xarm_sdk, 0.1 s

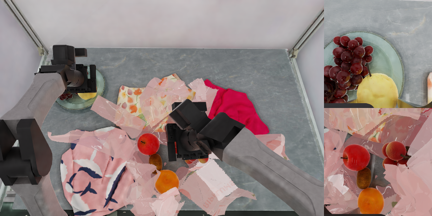R 222 -30 147, 18 27 -95, 15 -96 -25, 63. L 499 328 66, 51 3 -86, 5 -100 -1, 73. Camera 74 25 801, 43 0 -90, 1 -100 0
right.set_servo_cartesian([222.2, -29.6, 147.1, -165.4, -12.1, 5.5])
right.set_gripper_position(720)
left.set_servo_cartesian([499.0, 327.9, 66.0, -179.6, -30.4, 2.5])
left.set_gripper_position(843)

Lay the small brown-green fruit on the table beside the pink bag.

right.set_servo_cartesian([237.1, 5.4, 138.0, -161.7, -8.9, 0.3])
right.set_gripper_position(714)
left.set_gripper_position(850)
